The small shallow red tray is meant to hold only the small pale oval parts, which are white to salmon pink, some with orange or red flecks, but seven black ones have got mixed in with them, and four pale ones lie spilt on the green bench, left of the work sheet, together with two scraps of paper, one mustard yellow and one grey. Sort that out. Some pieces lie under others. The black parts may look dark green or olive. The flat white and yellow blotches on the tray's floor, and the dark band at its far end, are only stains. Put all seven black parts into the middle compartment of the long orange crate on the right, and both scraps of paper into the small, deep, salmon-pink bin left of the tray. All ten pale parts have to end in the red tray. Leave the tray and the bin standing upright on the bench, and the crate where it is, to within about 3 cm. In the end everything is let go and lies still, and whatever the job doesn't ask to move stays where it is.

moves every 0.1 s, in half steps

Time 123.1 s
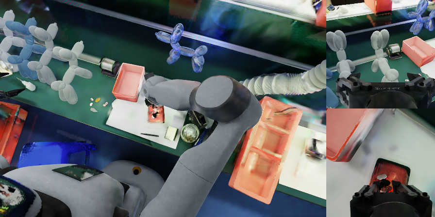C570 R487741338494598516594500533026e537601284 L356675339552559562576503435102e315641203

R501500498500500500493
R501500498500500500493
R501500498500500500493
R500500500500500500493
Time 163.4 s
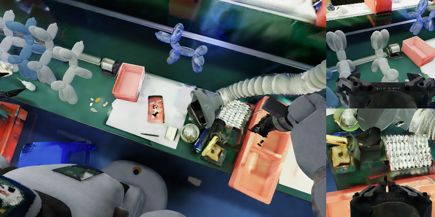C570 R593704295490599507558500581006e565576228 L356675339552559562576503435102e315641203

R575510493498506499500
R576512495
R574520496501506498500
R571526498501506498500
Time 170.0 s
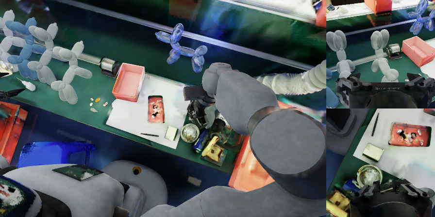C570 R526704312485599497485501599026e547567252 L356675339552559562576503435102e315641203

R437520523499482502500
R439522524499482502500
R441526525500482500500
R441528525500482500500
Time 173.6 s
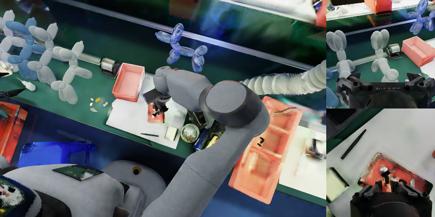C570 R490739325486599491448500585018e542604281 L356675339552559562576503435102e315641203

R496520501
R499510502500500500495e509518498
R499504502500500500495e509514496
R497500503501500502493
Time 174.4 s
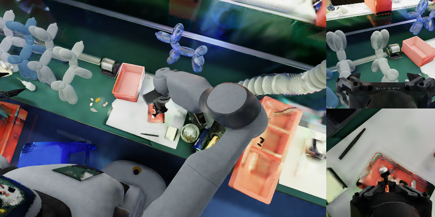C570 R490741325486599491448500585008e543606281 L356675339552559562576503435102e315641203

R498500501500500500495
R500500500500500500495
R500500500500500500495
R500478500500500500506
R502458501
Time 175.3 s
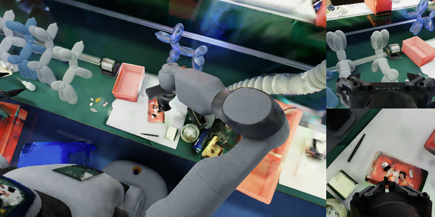C570 R495727324484599494465500594008e549597273 L356675339552559562576503435102e315641203

R537450486500532500500
R533456487500528500500
R519474491500516500500
R506490495
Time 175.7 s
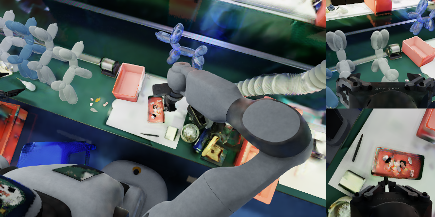C570 R501720322483599497480500598008e555593265 L356675339552559562576503435102e315641203

R499500496
hold
hold
R517488490500504500500
R534476485500508500500
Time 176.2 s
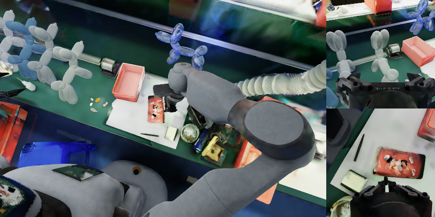C570 R503718321483598497482500598008e556592263 L356675339552559562576503435102e315641203

R547466482501512498500
R550462479499512498500
R553462476498512499500
R556466479500514500500
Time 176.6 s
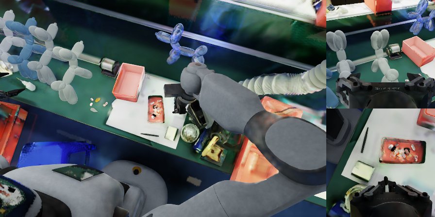C570 R513711317484599498491501600008e561588253 L356675339552559562576503435102e315641203

R559470477501514498500
R559472477501512498500
R561474478500512500500
R562476478500514500500
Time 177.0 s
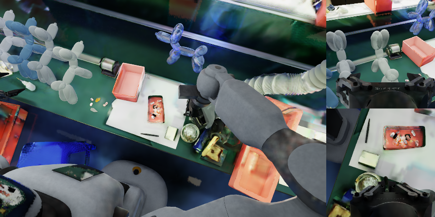C570 R525705312484599499500501600008e566586241 L356675339552559562576503435102e315641203

R564480479501514498500
R564484479501514498500
R564488479501514498500
R566490480501514498500
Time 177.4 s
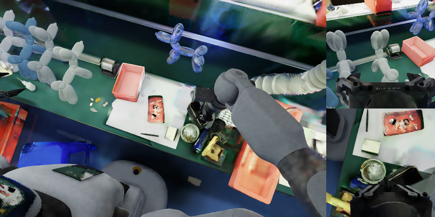C570 R538702308485599501510501599008e570586231 L356675339552559562576503435102e315641203

R568494480500514500500
R568496480500512500500e507500462
R570498481501512498500e506500466
R570498483499514498500
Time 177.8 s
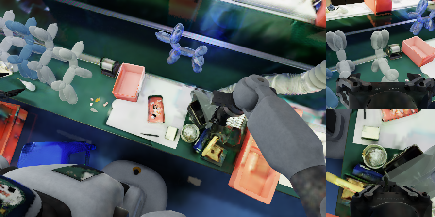C570 R551702303486599502519501598008e571587223 L356675339552559562576503435102e315641203

R570502483499514498500
R570502483501514498500
R568500480500514500500
R570500481500514500500
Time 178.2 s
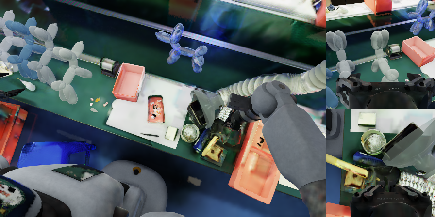C570 R564702300487599503528501596008e573589217 L356675339552559562576503435102e315641203

R571502483501514498500
R571504483501514498500
R570504483501512498500
R572504481501514498500
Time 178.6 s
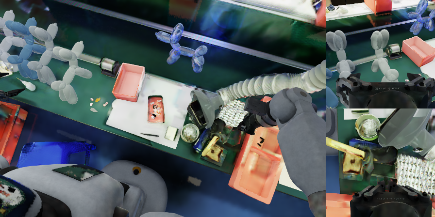C570 R578703296488599504537501593008e574592213 L356675339552559562576503435102e315641203

R571504483501514498500
R571504483501514498500
R570506483498514499500
R570510481498514499500e500502506
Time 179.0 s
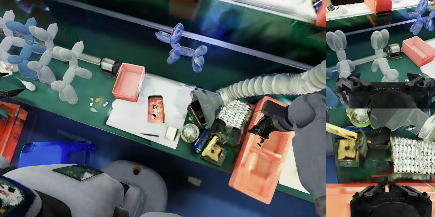C570 R590703293489599505544500590008e575594211 L356675339552559562576503435102e315641203

R571510483499514498500
R573508484499512498500
R571510485501512498500
R571514485499514498500
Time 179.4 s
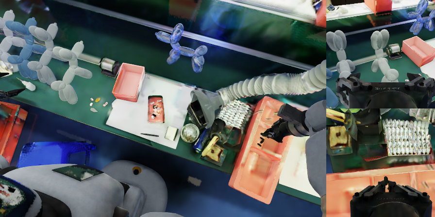C570 R604705290490599506552500586008e575595213 L356675339552559562576503435102e315641203

R567522486499516498500
R565528485499516498500
R555540489501514498500
R551548490501510498500
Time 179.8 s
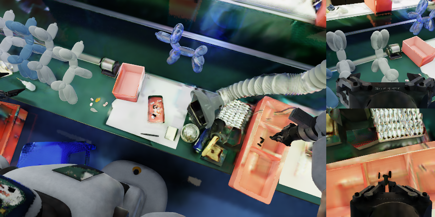C570 R617713288492599507561500579008e576599217 L356675339552559562576503435102e315641203

R538558490
R529560492
R516538494
R509532498
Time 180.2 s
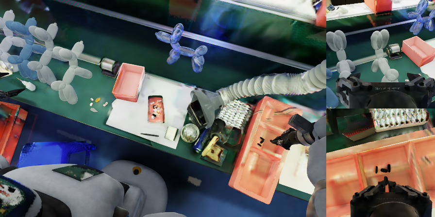C570 R622722286492599507562500578008e577604222 L356675339552559562576503435102e315641203

R507534504
R504538499
R505528497
R502522501
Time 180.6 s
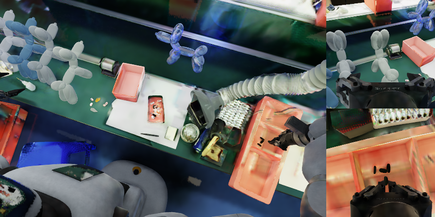C570 R622729286492599507562500578008e577607225 L356675339552559562576503435102e315641203

R501518502
R501516502
R502514501
R502512501
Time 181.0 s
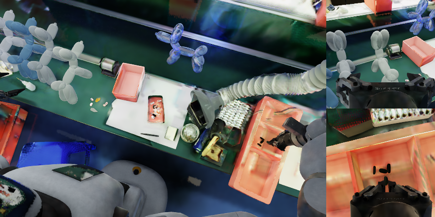C570 R622732286492599506562500578008e577609226 L356675339552559562576503435102e315641203

R499510502
R499510502
R499510502
R501506502500500500524
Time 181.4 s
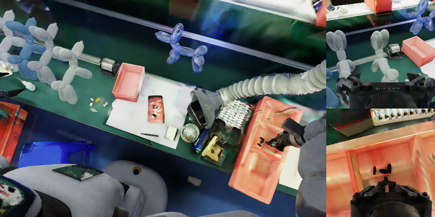C570 R622734286492599506563500578011e577610227 L356675339552559562576503435102e315641203

R501502502500500500524
R501500502500500500518
R499500502500500500506
hold
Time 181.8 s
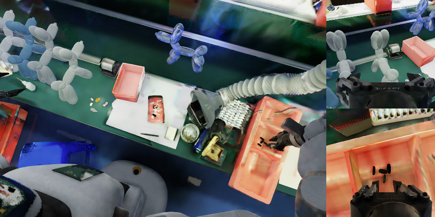C570 R622734286492599507563500578030e577610227 L356675339552559562576503435102e315641203

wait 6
R500478500
R500456500
R499438502
R496434499
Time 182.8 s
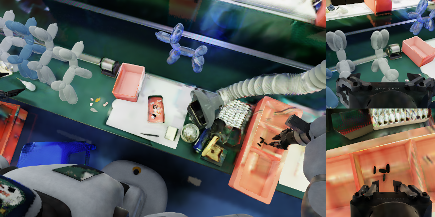C570 R622725287492600506562500578030e577606224 L356675339552559562576503435102e315641203

R485432502
R476434503
R462442508501498502492
R455448510501498502492
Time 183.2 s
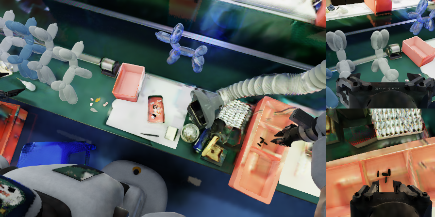C570 R616712288492599506562500578027e576599217 L356675339552559562576503435102e315641203

R445458509502498501494
R438466511
R432478514501496502500
R430484513
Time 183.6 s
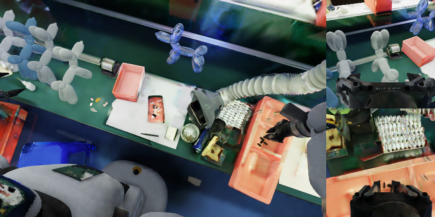C570 R604705290491599507562500579024e575595212 L356675339552559562576503435102e315641203

R430490511
R430492513501496502500
R430494513
R429494515e494482500
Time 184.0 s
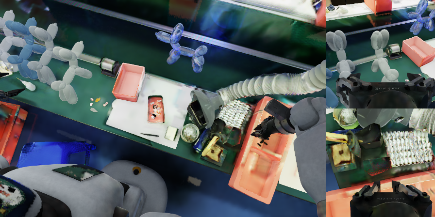C570 R592704293491599507561500580024e575594210 L356675339552559562576503435102e315641203

R427494516502496501500e493482504
R429494515
R429496515
R430494519499496502500
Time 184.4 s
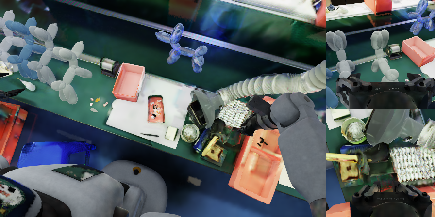C570 R578703296491599507560500580024e574590211 L356675339552559562576503435102e315641203

R430496519
R430498517502496501500
R429500517
R428500519e486470533
